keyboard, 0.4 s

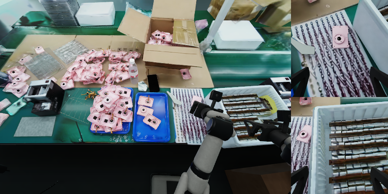R 514 532 156, 3 64 77, 100 -1 -4, 89. L 306 571 244, 26 74 62, 92 0 -38, 89. Base. Camera 748, 0 88 48, 100 0 0

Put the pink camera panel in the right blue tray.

R> x1 B 17 -10 0.0
